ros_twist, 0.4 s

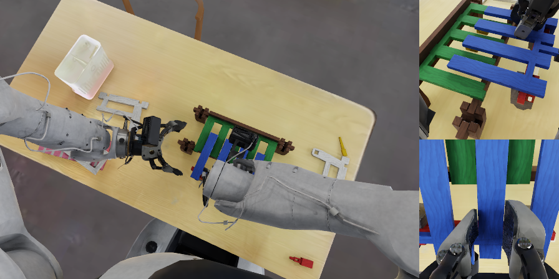R 323 18 101, 25 0 -97, 1 -100 0, 23. L 326 162 154, 33 -93 -17, -94 -34 0, 119. Camera 204 42 920, 22 9 -97, 39 -92 0

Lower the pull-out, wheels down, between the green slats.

right_twist: {linear: {x: -0.003, y: 0.003, z: -0.004}, angular: {x: 0.02, y: 0.01, z: 0.03}}
right_gripper: {position: 0.000}
left_twist: {linear: {x: 0.000, y: 0.000, z: 0.000}, angular: {x: 0.00, y: 0.00, z: 0.00}}
left_gripper: {position: 0.120}
